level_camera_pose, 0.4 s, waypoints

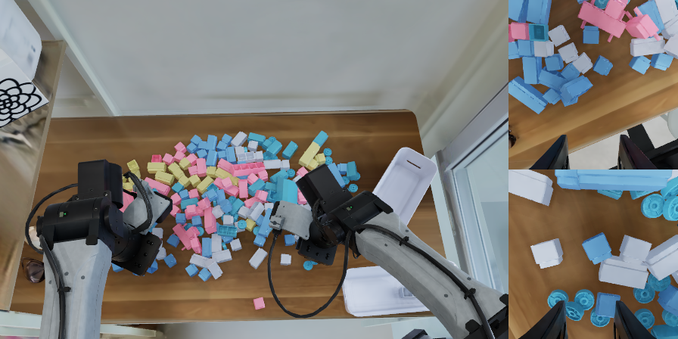R 99 794 190, -23 97 7, 32 1 95, 32. L -210 709 151, 4 100 7, 90 -1 -43, 33. Camera 865, -1 92 40, 100 1 0
R525699297477597507532501595032 L447677288504600507590499457033

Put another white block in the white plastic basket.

R521700292469595504516502599035 L447677288504600507590499457034
